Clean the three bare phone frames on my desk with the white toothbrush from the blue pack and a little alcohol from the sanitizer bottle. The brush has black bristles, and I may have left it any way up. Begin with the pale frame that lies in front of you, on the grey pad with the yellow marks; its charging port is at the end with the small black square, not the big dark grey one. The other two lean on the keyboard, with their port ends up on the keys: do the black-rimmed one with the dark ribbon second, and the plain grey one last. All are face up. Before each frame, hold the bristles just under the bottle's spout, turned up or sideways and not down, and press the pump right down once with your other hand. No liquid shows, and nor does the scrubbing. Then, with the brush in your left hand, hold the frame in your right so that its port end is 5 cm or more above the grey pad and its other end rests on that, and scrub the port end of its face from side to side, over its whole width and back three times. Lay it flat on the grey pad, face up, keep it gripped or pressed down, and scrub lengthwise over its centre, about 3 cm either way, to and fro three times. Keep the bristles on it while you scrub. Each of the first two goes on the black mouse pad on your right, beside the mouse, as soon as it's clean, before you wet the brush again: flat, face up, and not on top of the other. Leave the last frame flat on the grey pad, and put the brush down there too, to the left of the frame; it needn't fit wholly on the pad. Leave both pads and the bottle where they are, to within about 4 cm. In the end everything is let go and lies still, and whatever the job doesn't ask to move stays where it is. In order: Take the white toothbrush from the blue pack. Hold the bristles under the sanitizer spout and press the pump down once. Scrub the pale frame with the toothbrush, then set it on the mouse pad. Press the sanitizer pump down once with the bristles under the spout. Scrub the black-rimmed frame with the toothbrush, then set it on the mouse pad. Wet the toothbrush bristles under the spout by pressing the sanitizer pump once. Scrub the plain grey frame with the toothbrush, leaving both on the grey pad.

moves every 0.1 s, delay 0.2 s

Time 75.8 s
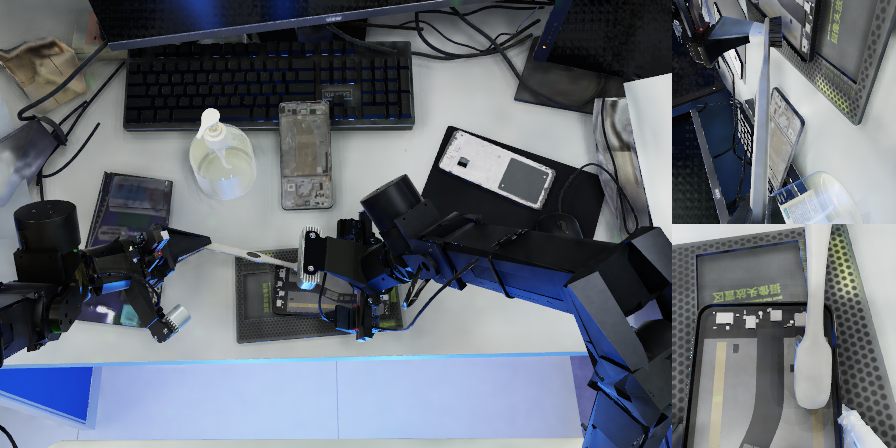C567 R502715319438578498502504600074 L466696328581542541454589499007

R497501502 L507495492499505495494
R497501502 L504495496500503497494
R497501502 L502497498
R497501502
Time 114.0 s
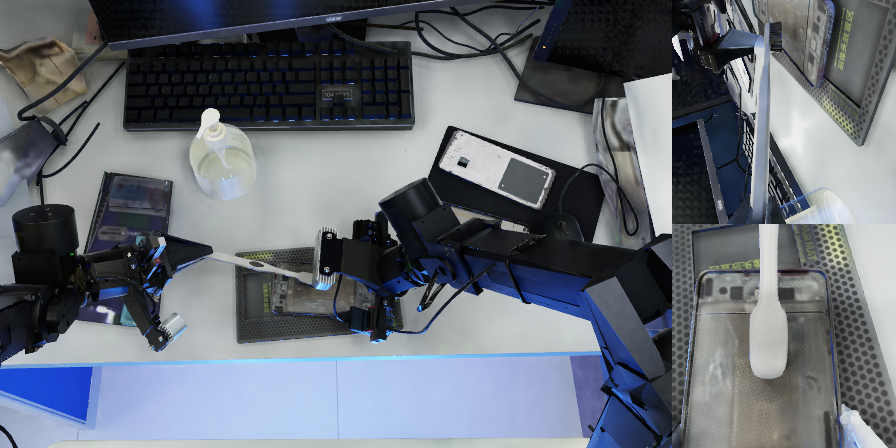C567 R507715319438578501505503600074 L467695325584540536458591498007

R498500501 L500498500
hold
hold
hold
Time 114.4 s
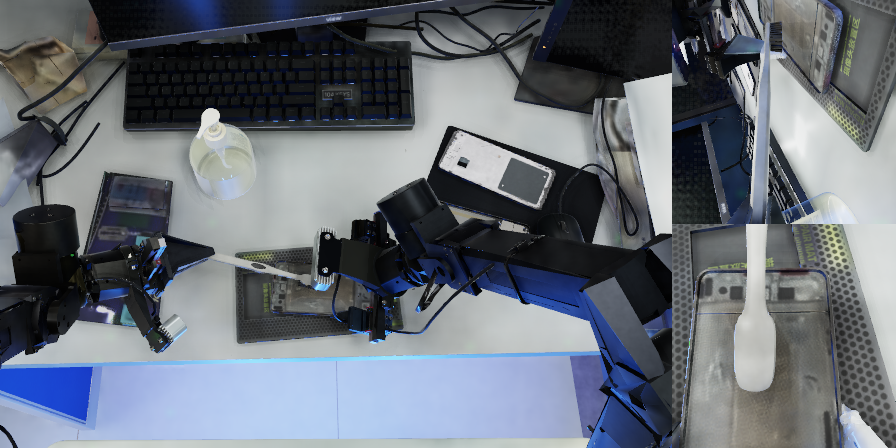C567 R506715319438578501505502600074 L468695324585539535459591499007

R500500500 L501503500
R502501499 L502506500
R502501499 L502509500
R502501499 L502511500
R502501499 L501510501
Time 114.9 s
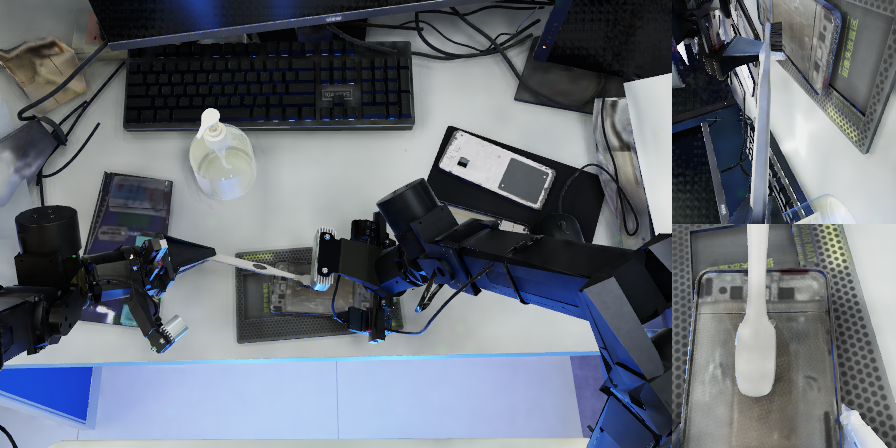C567 R506715319438578502505501600074 L469696324586539535459591499007

R502501499 L499509501
R502501499 L492508501499498500494
R502501499 L486508501497496499494
R502501499 L507504500501501502494
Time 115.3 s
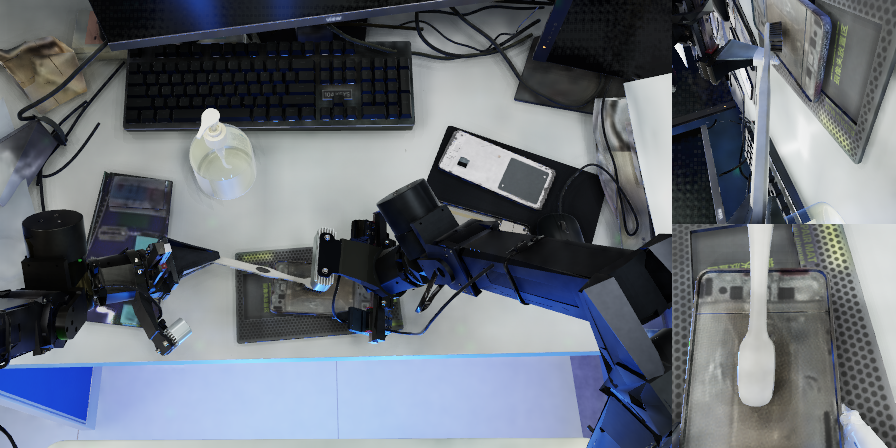C567 R506715319438578502504501600074 L469698324586537534461592500007

R502501499 L532499500507506506494
R502501499 L545496501510508508494
R502501499 L544496503511507508494
R502500499 L525500503507503506494
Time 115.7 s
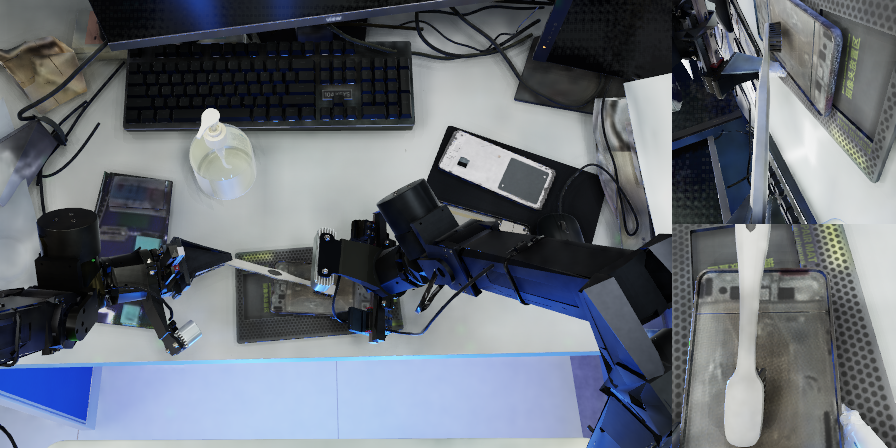C567 R506715319438578502504501600074 L475698323587537531459591507007

R502501499 L507504503502500504494
R502501499 L479509503496494500494
R502501499 L460512503491490498494
R502501499 L450513502488488497494
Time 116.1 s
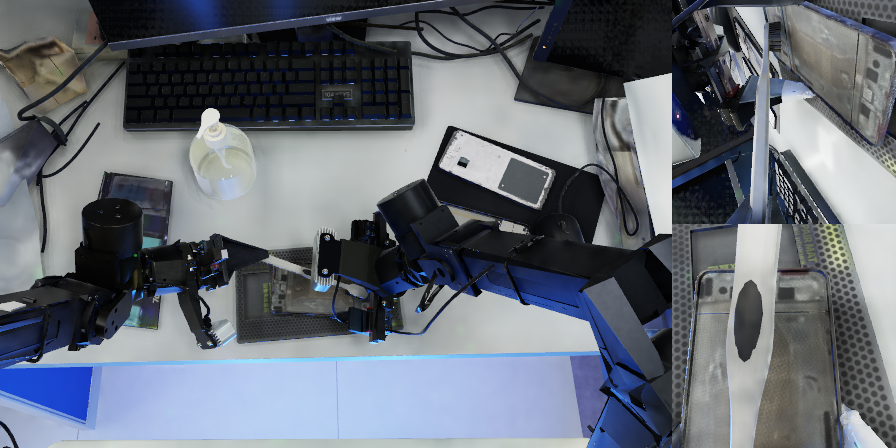C567 R506715319438578502504501600074 L483696324588538529457589515007

R502501499 L450513501488488496494
R502501499 L470509499493493498494
R502501499 L490506498497497500494
R502501499 L517501499503503504494
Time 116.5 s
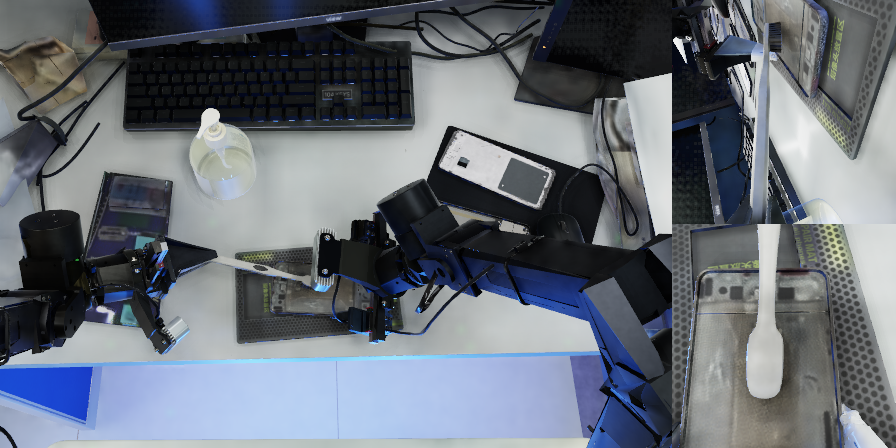C567 R506715319438578502504501600074 L467699324586537535461592498007

R502501499 L536498499508507506494
R502500499 L545496501511509508494
R502501499 L545496503511508508494
R502501499 L525500503507503506494
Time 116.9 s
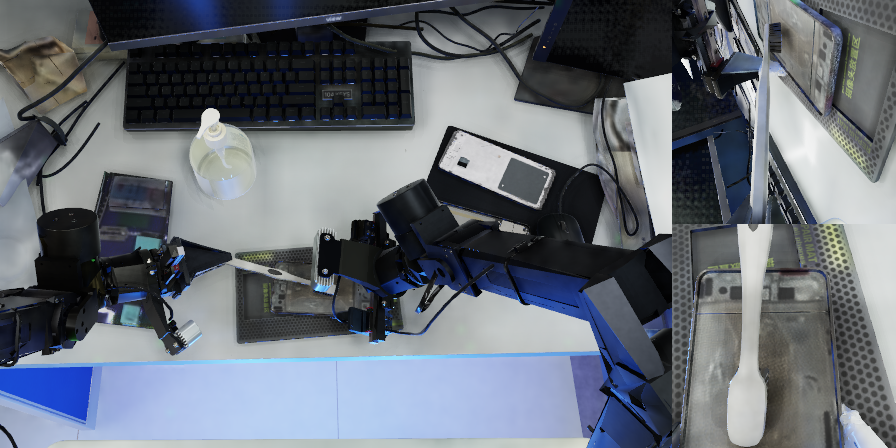C567 R506715319438578502504501600074 L478697323588538530458590509007

R502500499 L507504503502499504494
R502501499 L479509503496494500494
R502501499 L459512503491489498494
R502501499 L449513502488487497494
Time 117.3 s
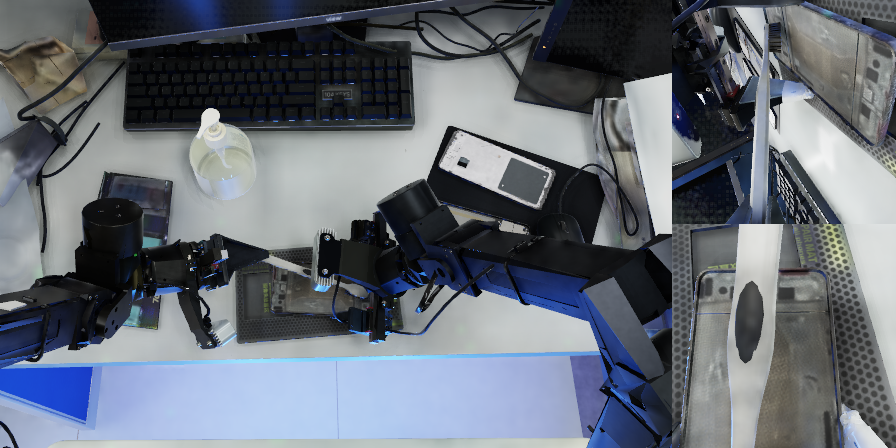C567 R506715319438578502504501600074 L483696324588538528457589515007

R502501499 L450513501488488496494
R502501499 L470509499492493498494
R502501499 L490506498497498500494
R502500499 L518501499503503504494
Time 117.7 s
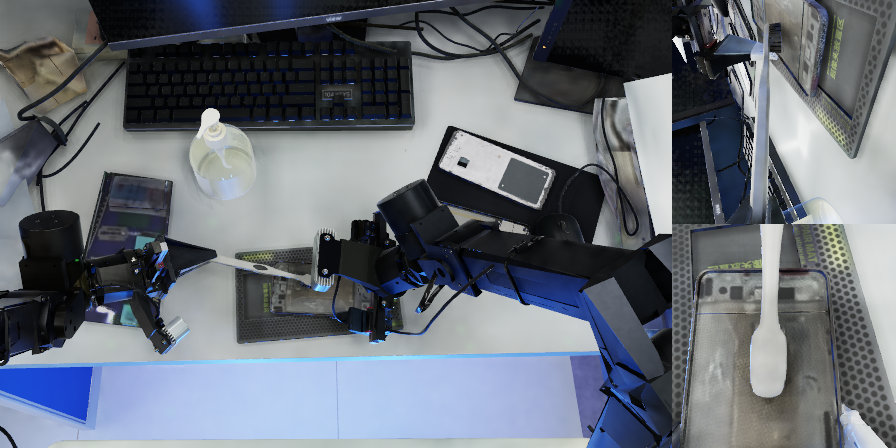C567 R506715319438578502504501600074 L467699324586537536461592498007

R502500499 L537498499508507506494
R502501499 L545496501511508508494
R502501499 L544496503511508508494
R502501499 L525500503506504506494
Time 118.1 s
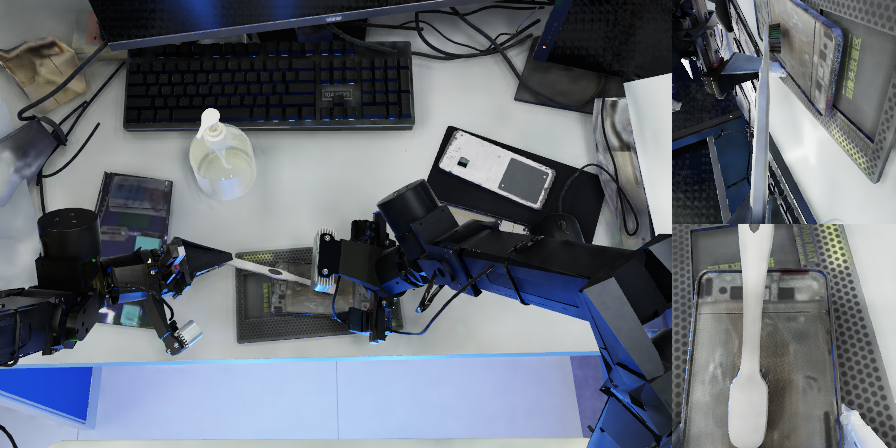C567 R506715319438578502504501600074 L478697323588538530458590509007

R502501499 L507504503502500504494
R502501499 L479509502496494500494
R502501499 L460512503491489498494
R502501499 L452513502489488497494
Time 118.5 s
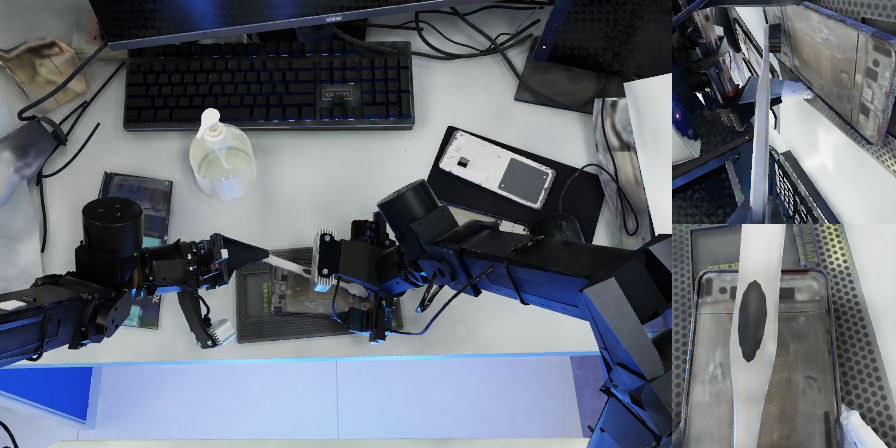C567 R506715319438578502504501600074 L483696324588538528457589515007

R502500499 L454512501489488497494
R502500499 L472509499493493499494
R502501499 L490506499497497500494
R502501499 L497504500
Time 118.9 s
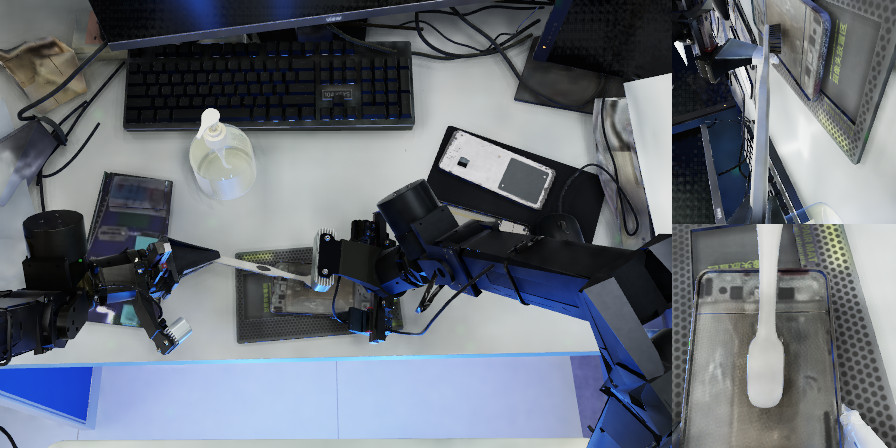C567 R506715319438578502504501600074 L468699324586537535461592499007

R502501499 L498504500
R502500499 L498504500
R502500499 L498504500
R502501499 L499504500
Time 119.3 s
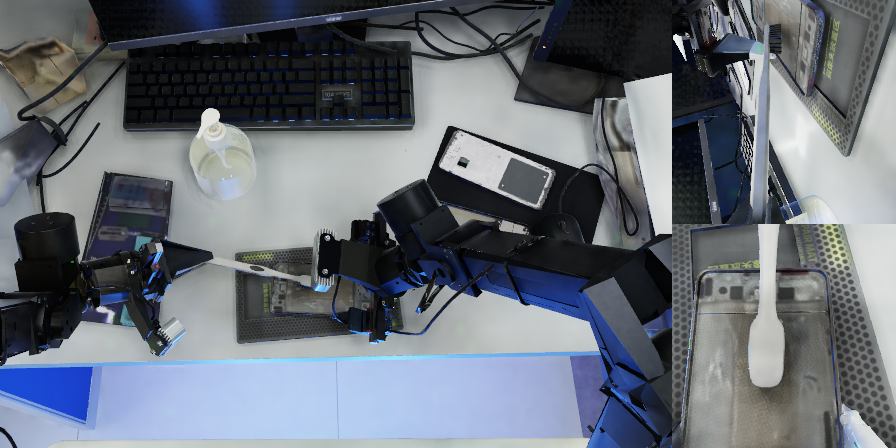C567 R506715319438578502504501600074 L467699324586537535462592498007

R502501499 L499503500
R502500499 L499503500
L499503500
R501501499 L499503500
R501501499 L499503500
L499502500
L499502500
L499502500
L499502500
L499502500
L494494501
L489485501
L487478499498496497494
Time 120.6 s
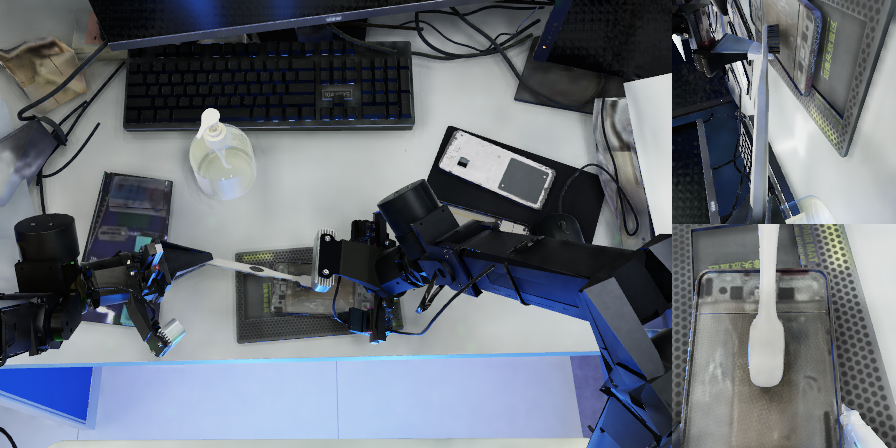C567 R506715319438578502504500600074 L466699324586537536461592497007

L489472498496493493494
L502476495490483483494
L512483492484475476494
R501499499499501499514 L516484494482470472494
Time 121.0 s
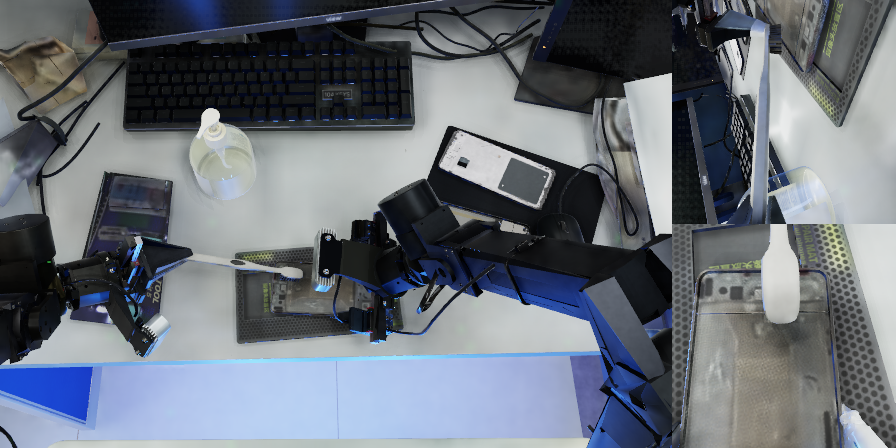C567 R506715319437578502504501600074 L461695323581540543463592485007

R501498499499501499514 L516480498483467471494
R503487500500501499512 L515481498482466471494
R505477504 L514482497482466471494
R515465504 L514486496482466470494
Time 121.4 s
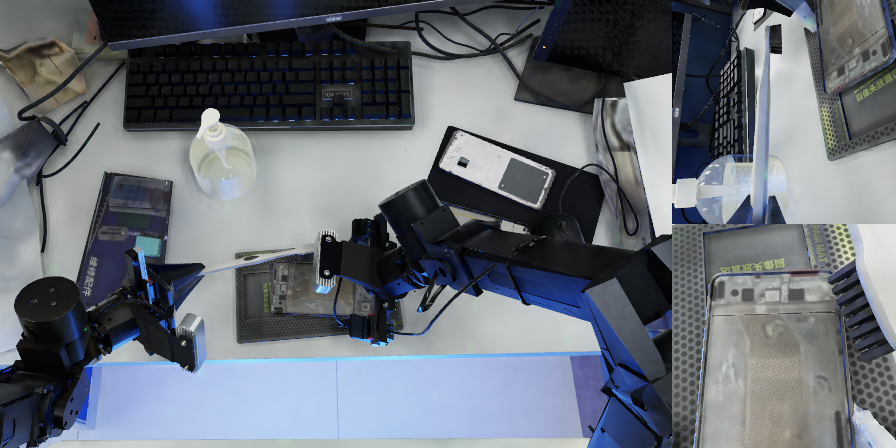C567 R508715317439579499504504600087 L467695319565534568506587451007

R522455506504499503500 L513489495481466470494
R536454504505498504500 L512496492484466467494
R544455501504496505500 L513500490488465465494
R531467500504496504500 L513501489492464462494
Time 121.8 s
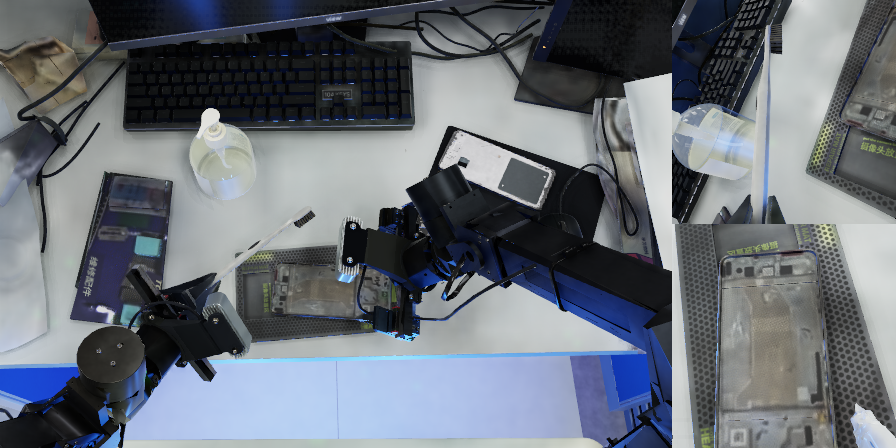C567 R519703318441581501509506599087 L471695315539537584552566447007

R514478501505495503500 L515499490494463459494
R500486503505495504500 L515503488494464459494
R496489506506497504500 L514509486492465460494
R494490507506497504500 L511515487493471467494
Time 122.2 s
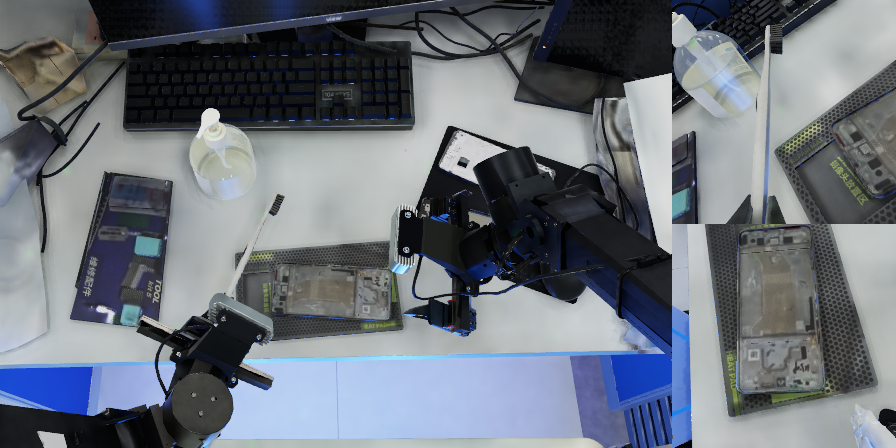C567 R529696316441581499508507599087 L474699311513535593587540472007

R493490507506497504500 L507519488493476473494
R493490507506497504500 L504521493495486482494
R493490508506498504500 L504521497498494488494
R494492507505498503500 L506516499499498492494
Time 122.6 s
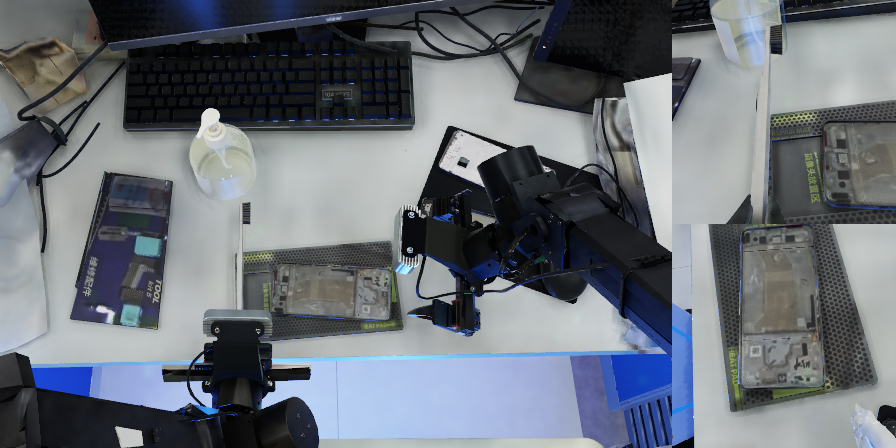C567 R530696316441580499507507600087 L476704306493540592600509504007

R496495504503499502500 L508511501499500493494
R498498502 L508506501499500494494
L508502500499501494494
L508500500499501495494
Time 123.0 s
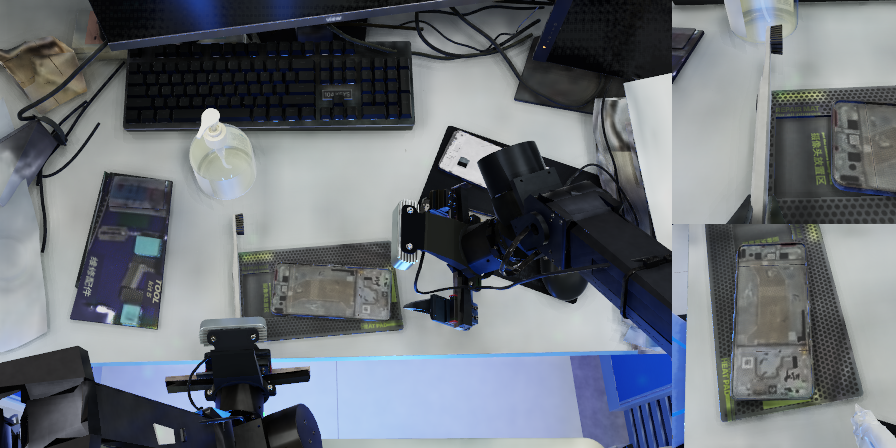C567 R528694318438579501505503600087 L476710306491540591600505508007

L508500501499500495494
L508500501499500495494
L508500500499501496494
L506501500499501496494
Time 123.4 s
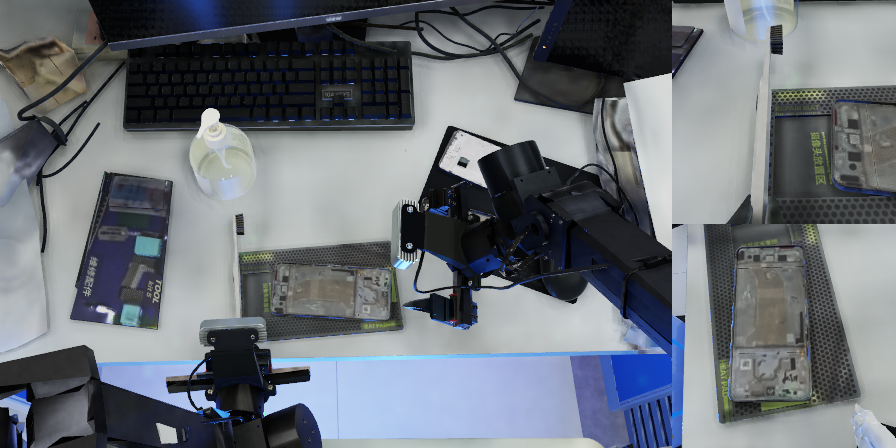C567 R528694318438578501505502600087 L476710306491540591600504508007

L504502499498501497494
L503502499
hold
hold
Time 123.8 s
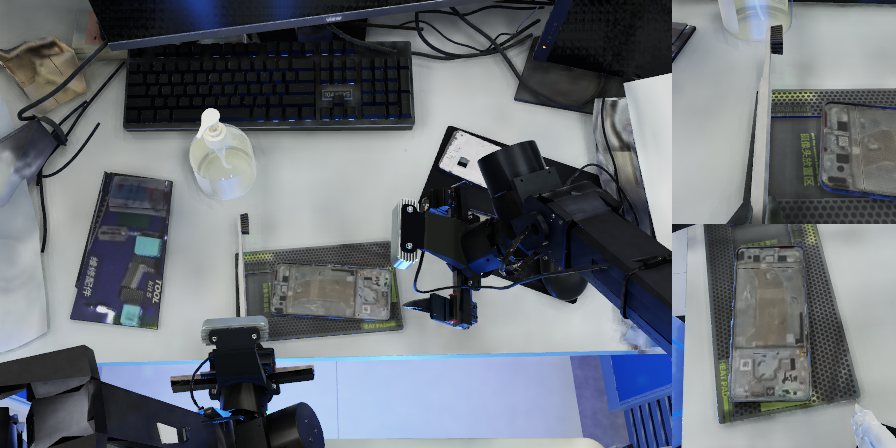C567 R528694318438578501505502600087 L477710306493541591600501508007

hold
L500502500
L500504500
L500507500
L500510500
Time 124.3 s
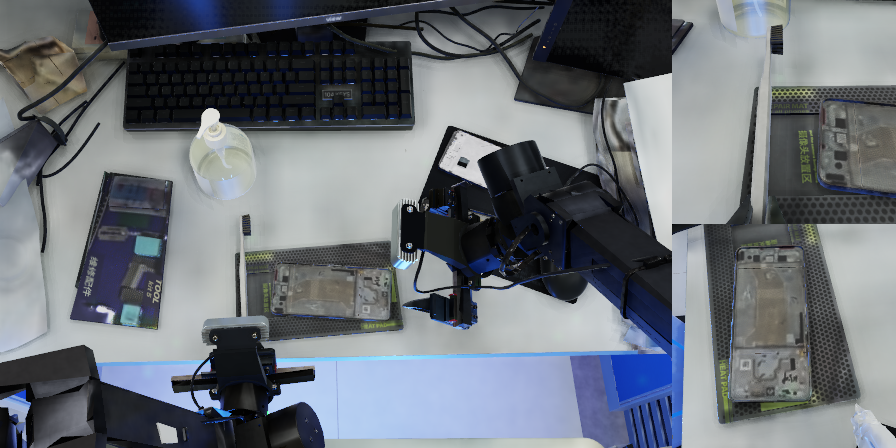C567 R528694318438578501505502600087 L478711306493542591600500507007

L500508500
L500505501
L499502501
hold
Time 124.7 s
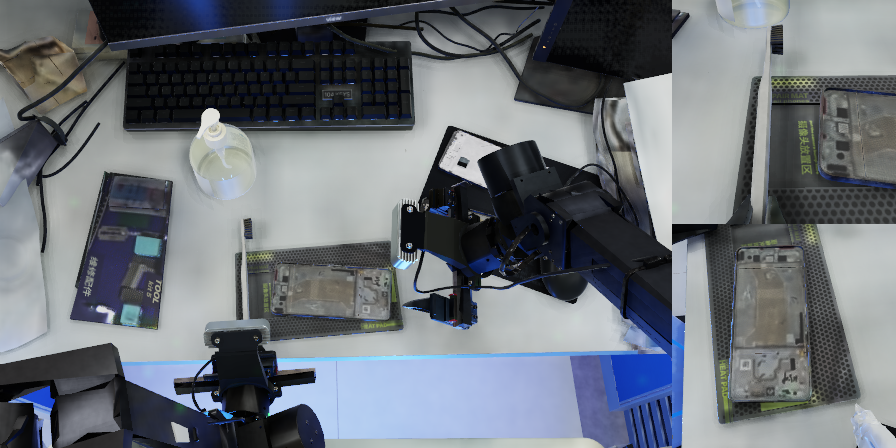C567 R528694318438578501505502600087 L478713306494542591600500507007

L499499500500500501520
L499497500500500501520
L495481500500500501515
L491467500
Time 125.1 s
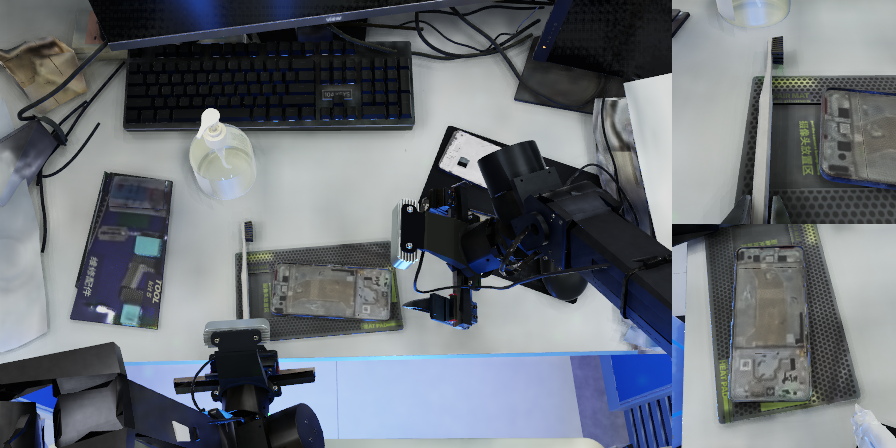C567 R528694318438578501505502600087 L478713306493542591600500507017

L473460500500500501540
L456460500500500502540
L456467500500500503540
L465475499499501504528
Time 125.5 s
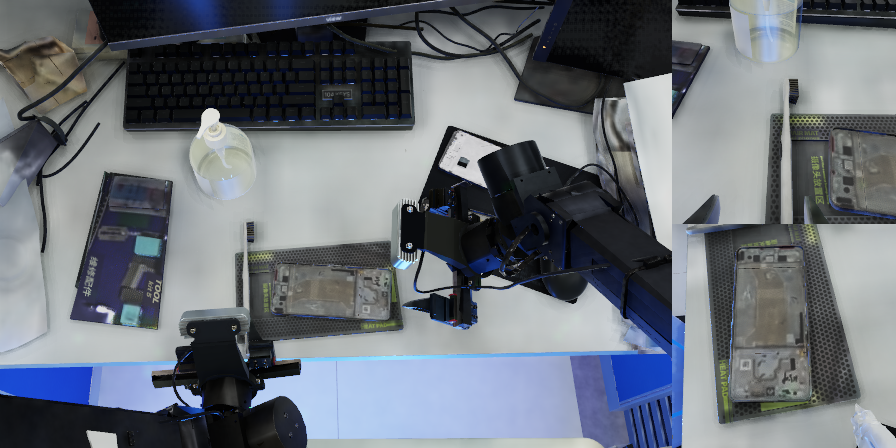C567 R528694318438578501505502600087 L469698306494541591600496508060

L481489499498501505515
L493499499498501504505
L499503499
hold
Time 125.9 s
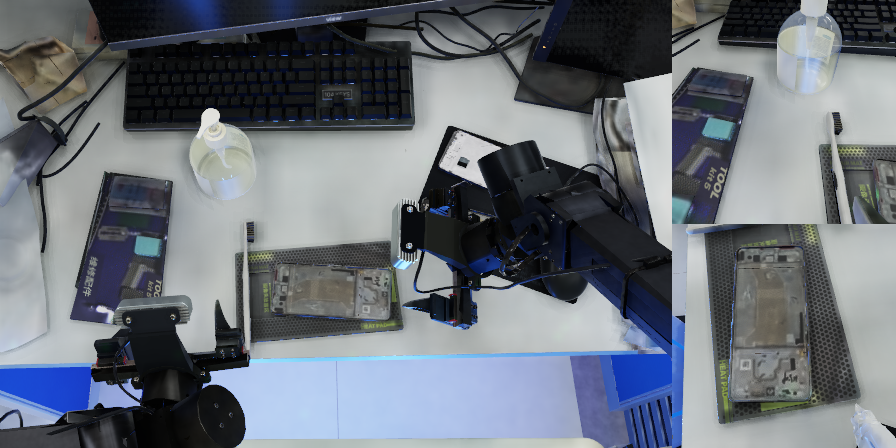C567 R528694318438578501505502600087 L460691306493541591600500508087

hold
hold
hold
hold
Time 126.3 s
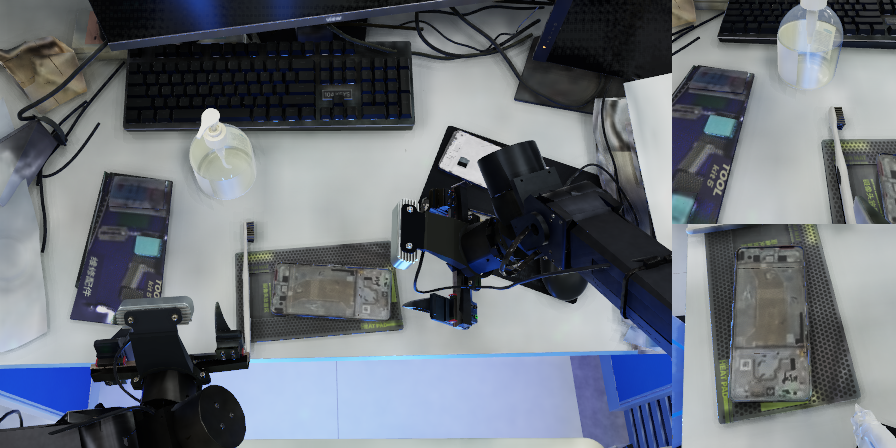C567 R528694318438578501505502600087 L460691306494542591600500507087

hold
hold
hold
hold
